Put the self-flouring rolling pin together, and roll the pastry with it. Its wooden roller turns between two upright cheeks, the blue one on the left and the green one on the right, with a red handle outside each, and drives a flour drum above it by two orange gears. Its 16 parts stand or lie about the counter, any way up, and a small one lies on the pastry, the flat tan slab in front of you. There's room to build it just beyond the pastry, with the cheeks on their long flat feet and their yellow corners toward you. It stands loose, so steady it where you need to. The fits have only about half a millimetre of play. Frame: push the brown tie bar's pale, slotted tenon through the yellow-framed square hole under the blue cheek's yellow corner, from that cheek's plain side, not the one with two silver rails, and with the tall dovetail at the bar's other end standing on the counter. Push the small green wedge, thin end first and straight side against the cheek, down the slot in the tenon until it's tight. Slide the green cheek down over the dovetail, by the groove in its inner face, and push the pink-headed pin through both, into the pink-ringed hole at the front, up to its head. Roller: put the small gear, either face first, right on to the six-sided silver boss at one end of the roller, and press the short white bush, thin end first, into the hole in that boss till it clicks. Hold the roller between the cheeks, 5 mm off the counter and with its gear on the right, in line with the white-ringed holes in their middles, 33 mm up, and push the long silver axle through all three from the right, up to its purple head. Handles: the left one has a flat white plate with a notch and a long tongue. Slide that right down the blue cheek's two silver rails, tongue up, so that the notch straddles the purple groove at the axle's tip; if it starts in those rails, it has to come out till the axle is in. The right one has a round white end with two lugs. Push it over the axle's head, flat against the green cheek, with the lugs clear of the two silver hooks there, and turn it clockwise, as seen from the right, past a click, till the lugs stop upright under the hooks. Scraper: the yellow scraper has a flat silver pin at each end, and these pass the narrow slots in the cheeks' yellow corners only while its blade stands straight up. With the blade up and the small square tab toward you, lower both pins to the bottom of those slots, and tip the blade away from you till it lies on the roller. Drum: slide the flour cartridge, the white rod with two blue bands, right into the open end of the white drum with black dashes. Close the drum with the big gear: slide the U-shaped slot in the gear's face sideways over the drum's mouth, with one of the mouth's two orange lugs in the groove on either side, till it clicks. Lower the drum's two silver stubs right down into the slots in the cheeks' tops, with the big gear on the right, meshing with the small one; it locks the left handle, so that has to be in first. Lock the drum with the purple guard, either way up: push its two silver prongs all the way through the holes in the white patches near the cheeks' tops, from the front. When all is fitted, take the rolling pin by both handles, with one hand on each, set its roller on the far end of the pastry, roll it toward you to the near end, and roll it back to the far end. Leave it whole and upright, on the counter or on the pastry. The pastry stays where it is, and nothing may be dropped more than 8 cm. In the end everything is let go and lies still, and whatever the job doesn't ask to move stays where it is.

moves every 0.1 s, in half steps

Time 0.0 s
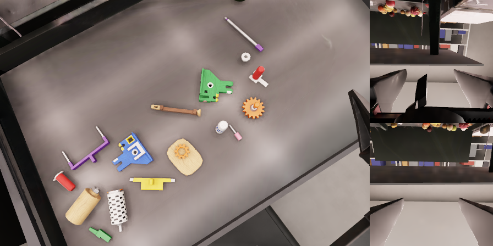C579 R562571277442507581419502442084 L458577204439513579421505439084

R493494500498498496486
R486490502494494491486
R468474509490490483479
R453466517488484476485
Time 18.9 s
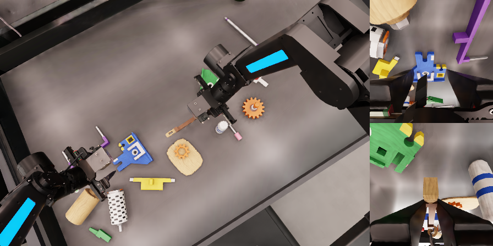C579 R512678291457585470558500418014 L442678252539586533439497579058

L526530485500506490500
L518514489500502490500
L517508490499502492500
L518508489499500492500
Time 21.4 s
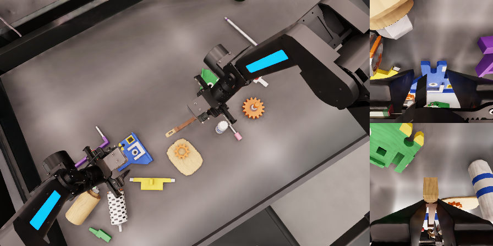C579 R512678291457585470558500418014 L450689253543584533440500580058

hold
hold
hold
L500500500498500499460
L502500501498500499460
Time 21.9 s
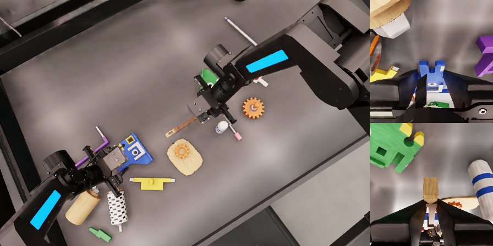C579 R512678291457585470558500418014 L450689253543584533440499580043

L501500498498500499460
L501500498498500499461
L501500498498502499461
L501500498500502500461
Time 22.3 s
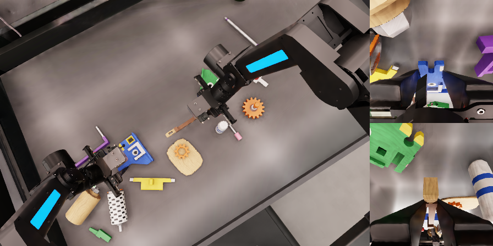C579 R512678291457585470558500418014 L450689253544584532440500580040

hold
hold
hold
hold
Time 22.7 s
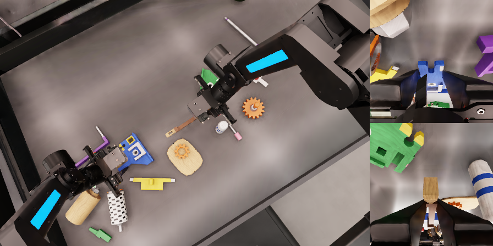C579 R512678291457585470558500418014 L450689253544584532441500581040

R484502488 L500492500
R468502479 L500484500
R455514470 L500464503497494498490
R451526469 L497446510498490496490
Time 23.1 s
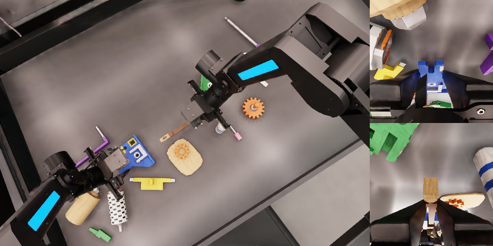C579 R506680286457585469559500419014 L452686251545584530440503580040

R470532480 L496430522493474490490
R489532494 L501426526487460481490
R499518504 L510424527479444467490
R499506504 L515424531474432461490
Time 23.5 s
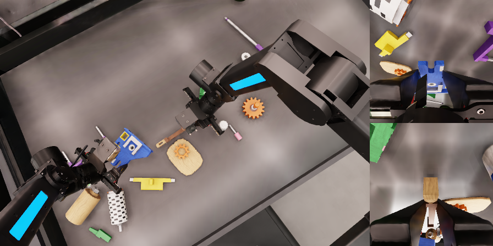C579 R504685284457585468558499419014 L453674254547582532422521560040

R498500506 L517428530469428457490
R499502504 L519432531469428455490
R499500504 L517446530467428453490
L517458530466428455490
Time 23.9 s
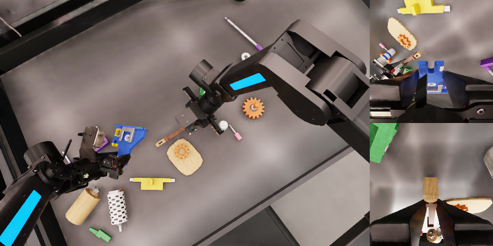C579 R504685284457585469558499419014 L457664257553577536416552513040

L515468531464432454490
L515470533464434454490
L512472534464434454490
L515478531461434452490
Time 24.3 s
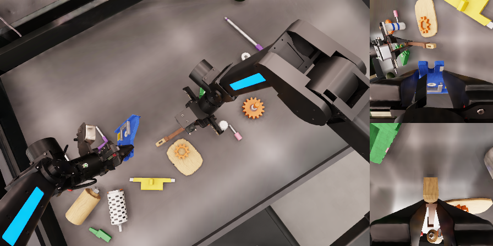C579 R504685284458585469558499418014 L460661260558572539435569470040

L513476532461436452490
L512478531460440450490
L511480533460442450490
L511482528456442448490
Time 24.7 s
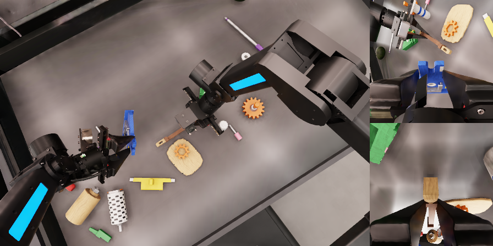C579 R504685284458585469558499418014 L464658265564564543482567428040

L513492527454444448490
L510502530454446448490
L511516528454448448490
L510526527452448447490
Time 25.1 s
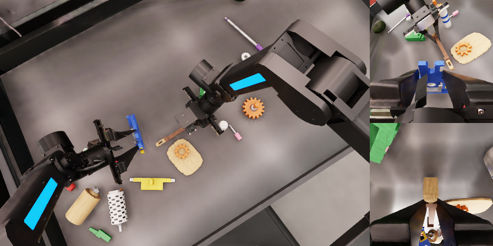C579 R504685284458585469558499418014 L468660268569556546528538412040

L509528524452454450490
L509526522454458454490
L507516518466470465490
L504510515478478476490
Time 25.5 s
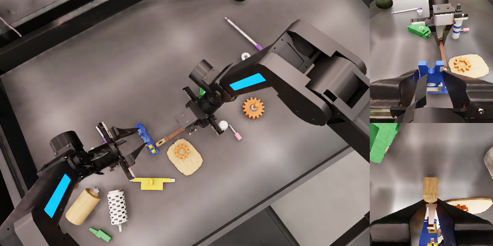C579 R504685284458585469558499418014 L470666270571551548553505415040

L499500512490488487490
L496496509499494494490
L494494508
L494494508
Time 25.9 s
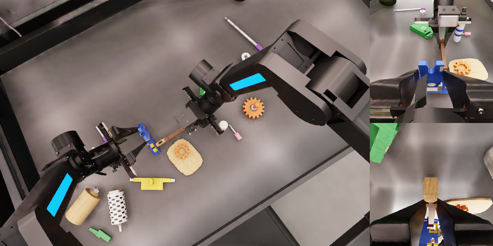C579 R504685284458585469558499418014 L471666271572550548557498418040

L495496506
L495496506
L495496506
L495498504
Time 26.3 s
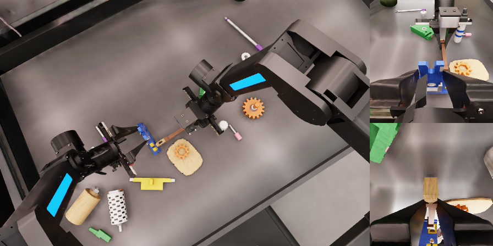C579 R504685284458585469558499418014 L470666272572549549557498418040

hold
hold
hold
hold
R502498501501500498490
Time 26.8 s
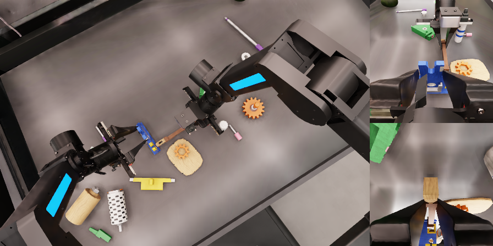C579 R504685284458585469558499418014 L470666272572549549557499418040

R504494501501498498490
R506490502500498497490
R509490502501498496490
R510496500
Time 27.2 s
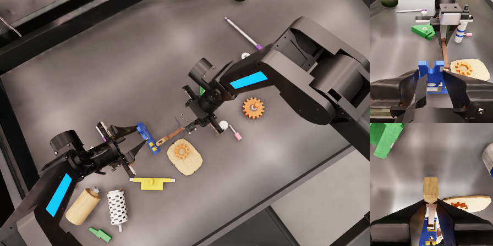C579 R504683285459586470558499419014 L470666272572549549557499418040

R507500500
R504502501
hold
hold
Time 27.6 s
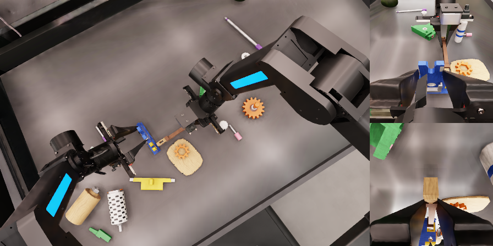C579 R505683284459586470558499419013 L470666272572549549557499418040

hold
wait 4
R500500497498498499490
R501500496
R502502494
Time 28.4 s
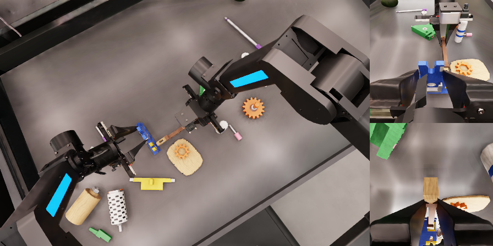C579 R505683285460586470559499419013 L470666272572549549557499418040

R502502494
R502502494
R502502494
R501502496
R501502496
R501502496
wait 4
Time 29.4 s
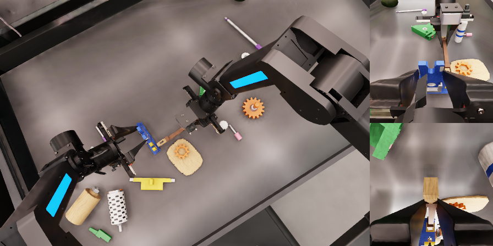C579 R505683284460586469559498419013 L470666272572549550557499418040

R497500498
R495498496
R492498494
R491498496
R490498497
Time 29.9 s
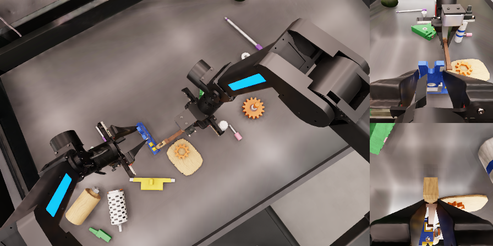C579 R504683283461586469560498420013 L470666272572549550557499418040

R490498497
R490498497
R491500498
R490498497
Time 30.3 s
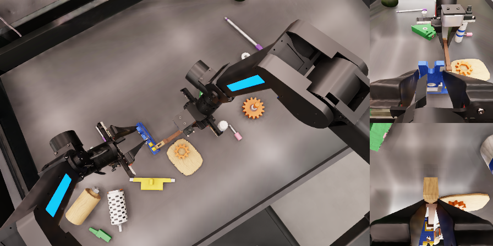C579 R503683283461586469559498420013 L470666272571549550557499418040

R489498494
R489500494
R488498496
R492500497
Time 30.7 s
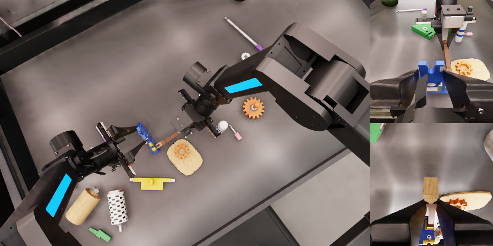C579 R502683282460586469559498420013 L470666272571549550557499418040

R496500499
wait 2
R497500500
R495500496
R490500493
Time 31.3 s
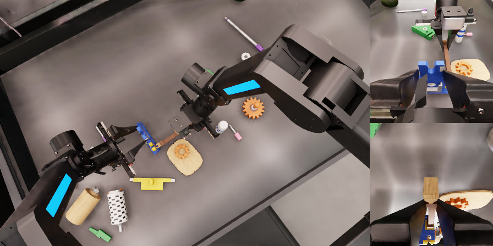C579 R501683281460586469559498420013 L470666272572549550557499418040

R488500493
R486500492
R488500493
R488500493
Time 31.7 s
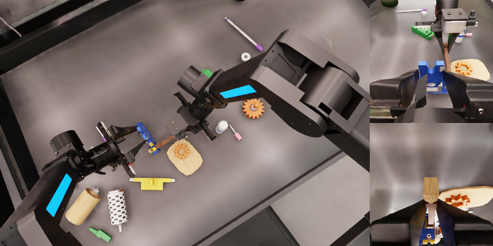C579 R498683279460586468559498420013 L470666272572549550557499418040

R488500493
R489500494
R491498496
R492498497
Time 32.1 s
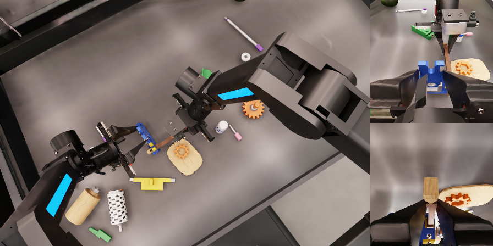C579 R498683279461586469559497419013 L470666272571550549557499418040

R494498498
R494498501
R496498499
R496498499
R494498501
R494498501
R496498499
R496498499
hold
L503498502
L503498502
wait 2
L504498501
R497502498 L497502498
R496506495 L491506496502500501490
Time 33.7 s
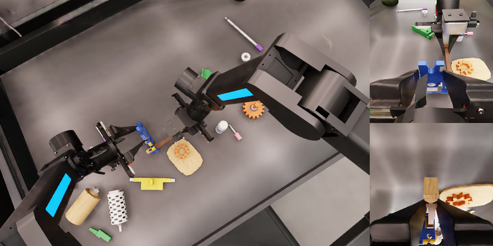C579 R497683279461587470559498419013 L469666272571550550557500418040

R498510493 L490512493
R500514493 L494516491
R502514494 L498516493
R502514497 L495516496
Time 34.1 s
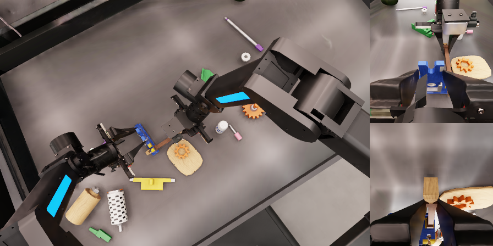C579 R496685278461587470559498419013 L469668271571550550557500418040

R502512497 L495514496
R502510497 L498512496
R502506497 L497508498
R502502497 L497504498
